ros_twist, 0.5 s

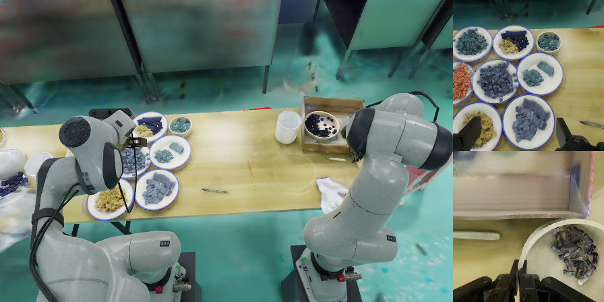R 433 -586 71, -1 -5 -100, -17 -98 5, 4. L 349 361 409, 50 1 -87, -2 -100 -2, 87. Camera -200 35 1171, 55 -1 -84, -6 -100 -3

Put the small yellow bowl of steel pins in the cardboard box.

right_twist: {linear: {x: -0.001, y: 0.001, z: -0.002}, angular: {x: 0.00, y: 0.00, z: 0.00}}
right_gripper: {position: 0.000}
left_twist: {linear: {x: 0.000, y: 0.000, z: 0.000}, angular: {x: 0.00, y: 0.00, z: 0.00}}
left_gripper: {position: 0.087}
